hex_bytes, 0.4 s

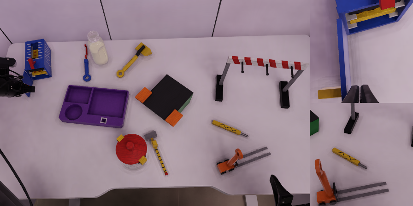R 289 591 108, -13 49 86, 99 2 14, 100. L -468 784 447, 5 89 46, 100 0 -10, 0. Camera 850, -3 90 44, 100 3 0

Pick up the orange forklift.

80080080080080080000085D9127267F7880803FFF
